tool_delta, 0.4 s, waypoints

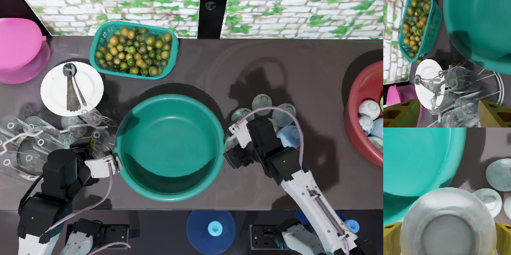R 146 899 246, -33 85 40, 79 1 62, 76. L -265 806 202, 16 67 73, 26 68 -68, 51. Camera 1084, 0 95 32, 100 0 0

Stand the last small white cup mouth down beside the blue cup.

R427600511464505555459 L534599471496538576499
